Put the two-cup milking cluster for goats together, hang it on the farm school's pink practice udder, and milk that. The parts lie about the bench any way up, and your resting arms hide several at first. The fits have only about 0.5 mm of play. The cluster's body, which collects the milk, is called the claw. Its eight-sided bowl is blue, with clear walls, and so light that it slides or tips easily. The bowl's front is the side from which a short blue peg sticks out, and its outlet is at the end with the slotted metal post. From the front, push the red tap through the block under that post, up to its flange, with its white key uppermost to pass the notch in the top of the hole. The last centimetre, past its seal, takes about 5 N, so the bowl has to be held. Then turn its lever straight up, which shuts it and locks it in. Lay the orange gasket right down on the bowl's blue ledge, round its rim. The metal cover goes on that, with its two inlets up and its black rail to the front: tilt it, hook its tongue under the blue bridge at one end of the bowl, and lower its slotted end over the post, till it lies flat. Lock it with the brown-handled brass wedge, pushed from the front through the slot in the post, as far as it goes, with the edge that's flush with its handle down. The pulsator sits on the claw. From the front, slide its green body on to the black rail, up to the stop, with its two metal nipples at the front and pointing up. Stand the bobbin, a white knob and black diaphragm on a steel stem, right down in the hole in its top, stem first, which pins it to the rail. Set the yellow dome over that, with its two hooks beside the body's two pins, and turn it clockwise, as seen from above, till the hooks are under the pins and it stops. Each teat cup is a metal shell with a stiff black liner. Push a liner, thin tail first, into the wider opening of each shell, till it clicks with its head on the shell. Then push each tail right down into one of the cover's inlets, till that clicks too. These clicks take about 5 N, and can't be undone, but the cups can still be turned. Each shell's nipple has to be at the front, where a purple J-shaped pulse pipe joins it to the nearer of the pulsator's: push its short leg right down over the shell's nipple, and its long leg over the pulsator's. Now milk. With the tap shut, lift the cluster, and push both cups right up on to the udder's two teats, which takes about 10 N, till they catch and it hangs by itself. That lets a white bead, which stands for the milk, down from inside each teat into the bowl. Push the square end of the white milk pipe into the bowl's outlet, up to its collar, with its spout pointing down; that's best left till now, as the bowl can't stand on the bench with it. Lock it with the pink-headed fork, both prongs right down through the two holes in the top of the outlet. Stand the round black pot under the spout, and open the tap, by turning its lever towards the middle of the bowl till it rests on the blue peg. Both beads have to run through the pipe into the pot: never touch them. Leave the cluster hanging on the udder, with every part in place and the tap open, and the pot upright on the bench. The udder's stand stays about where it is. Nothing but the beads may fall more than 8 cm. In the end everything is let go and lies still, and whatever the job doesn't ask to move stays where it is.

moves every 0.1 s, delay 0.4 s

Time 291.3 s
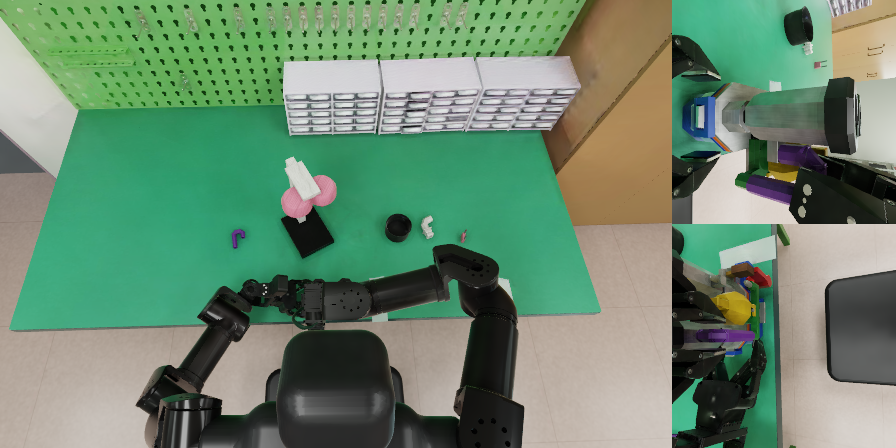C563 R488774329500597526400500500027e573700316 L487802340591540504504501400072e409747263

R506466501494507501500 L482498501501487499500
R505464504494508502500 L482499499500487499500
R507464506493510503500e509477501 L480500501500486499500
R509464507490512503500e511475500 L478499502501484499500
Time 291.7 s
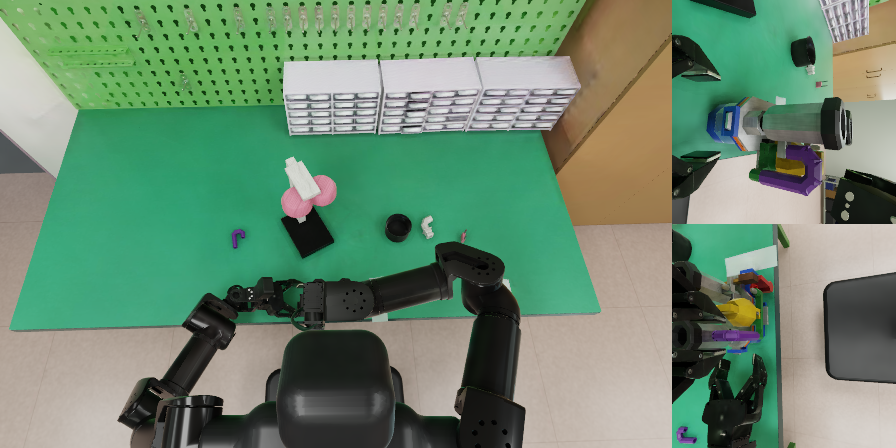C563 R489766326500597525400500501027e574697317 L478799341590540517518502402072e403745256

R507470511494509502500 L482501501500488500500
R508475513493510502500 L481501502500487500488
R511476512489513502500 L476499509501482499488
R512476517488516503500e511484497 L474501509501480499492
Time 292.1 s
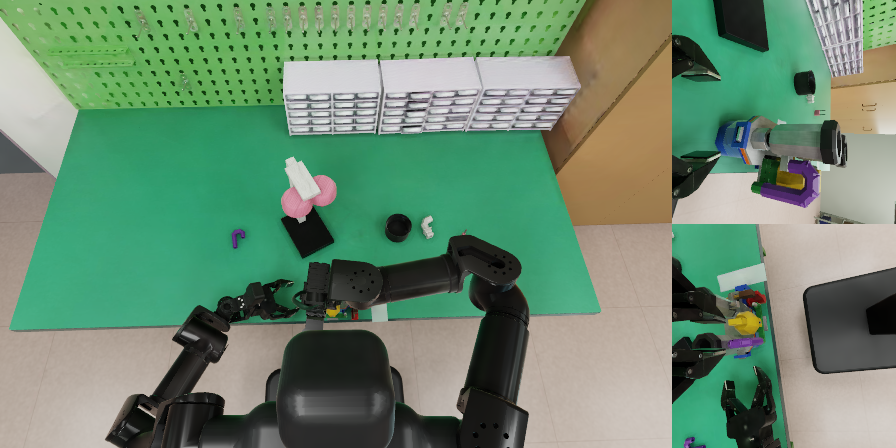C563 R492753326500599512401499514027e577692317 L471797343585538536538503407072e400744247

R512479517487516504500e511483497 L474502509501480499500
R513480519489516503508 L474502511501480498487
R513482519488516503508 L474502513500480498487
R512484517487515503508 L475502514501481498491
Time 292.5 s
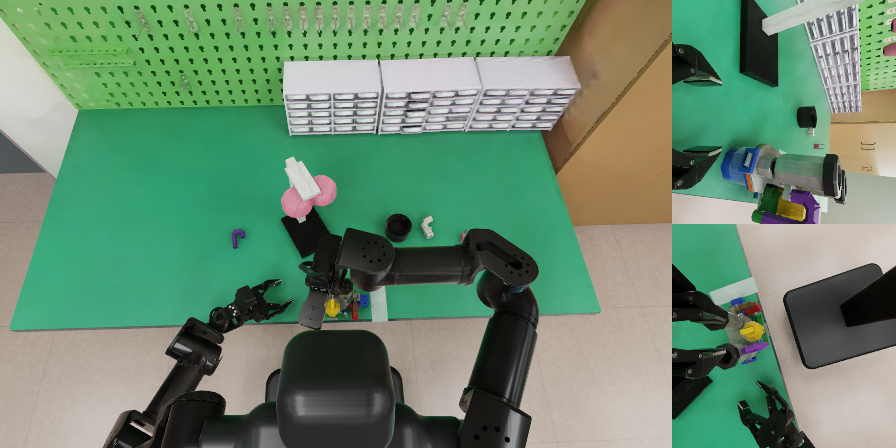C563 R495743329498600497405499530027e581687316 L462796346575536556558504419062e399743239

R512486517487515503505e506491498 L474502516501480499500e519510488
R512487517487515503500e505488498 L473504517501480499489e522511492
R513486520488516503500 L474503518502480498489
R513486519488516503500 L473505521502480498493
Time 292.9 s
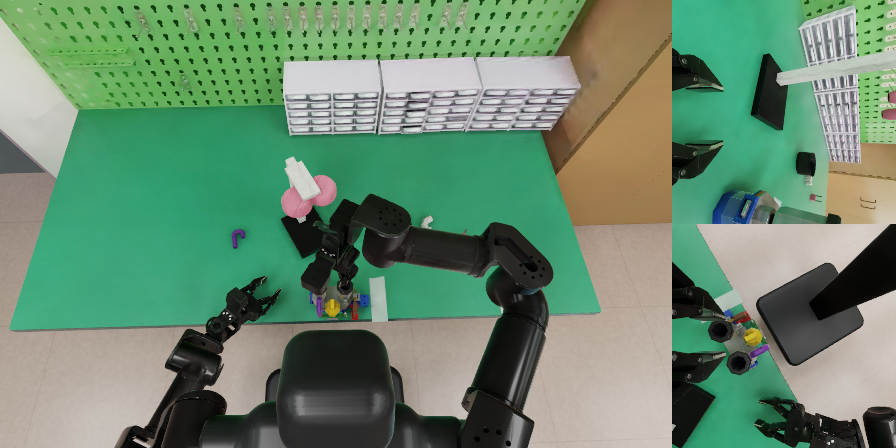C563 R500736335492598480413503550034e584684315 L451797352556533576579504439050e402744233

R512486517487515503500 L473505523501480499500
R512487516487515503500 L473504526502480499500
R511486516487515503500e502490499 L474504527502480499500
R507491510492509502500e501487499 L485503517501488499500
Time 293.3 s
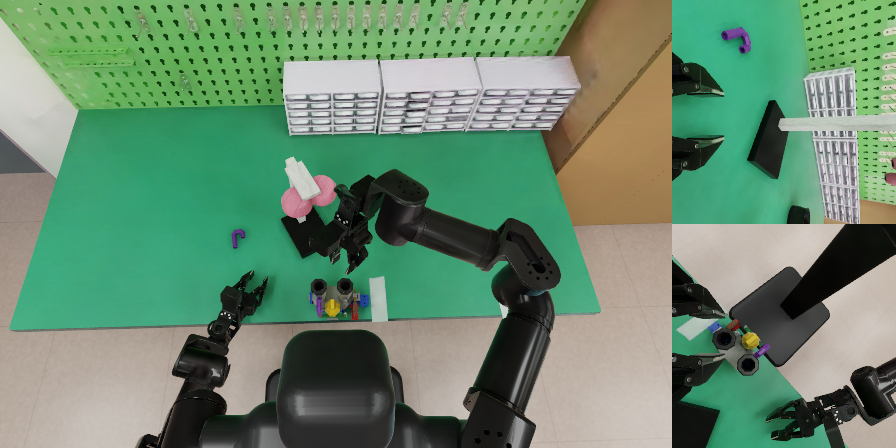C563 R504731342482592464426511566037e586681315 L440798359533531589593503464040e410748231

R508490512494509501500 L487503517501490499500
R507488510492509502500 L482505518501487499500
R508489511492510502500 L484504520501487499500e506503521
R504493506496505502500 L491501512501494500500e495500514
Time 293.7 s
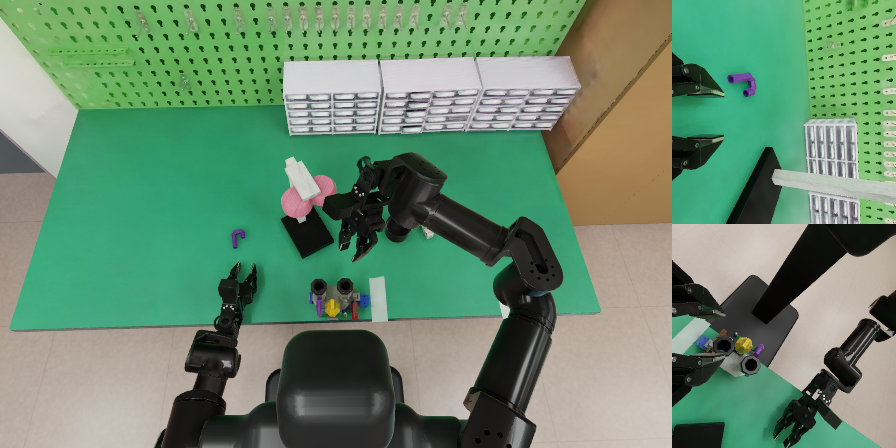C563 R509727347471583452439522576037e587681314 L430800368508528596600502491039e419753235

R501497502e500489499 L494501510501496501500
Re500487500 L491504509500494500500
R502498503 L493503510500494499500
R500496502 L493501509501495500500e497499512
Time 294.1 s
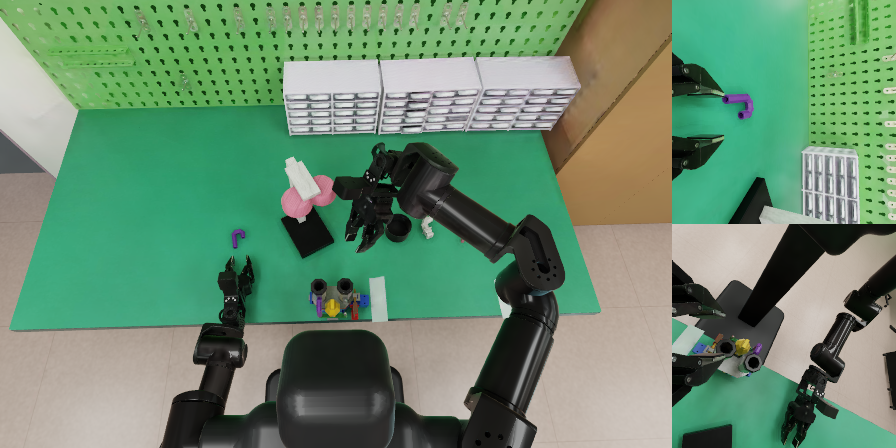C563 R511723351463578449448529580037e587679314 L424801375493527596600501507039e423755241

R500498501 L494501507501496500500e494498511
L495502506500497501500
Re499490500 L495502506500497500500
Re499489500 L496501506500497500500
